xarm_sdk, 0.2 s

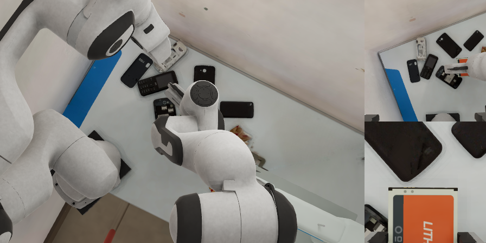R 303 131 67, -9 6 -99, 3 -100 -6, 54. L 295 305 448, -2 0 -100, -3 -100 0, 78. Camera 132 -24 1387, 11 12 -99, 72 -69 -1
right.set_servo_cartesian([302.9, 131.1, 66.7, -176.4, 5.3, 1.9])
right.set_gripper_position(590)
left.set_servo_cartesian([295.1, 304.9, 447.5, -179.8, 1.1, -1.5])
left.set_gripper_position(850)

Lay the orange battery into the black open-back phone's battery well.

right.set_servo_cartesian([302.1, 129.0, 71.8, -176.3, 5.3, 2.3])
right.set_gripper_position(534)
left.set_servo_cartesian([295.0, 305.1, 447.7, -179.9, 1.1, -1.5])
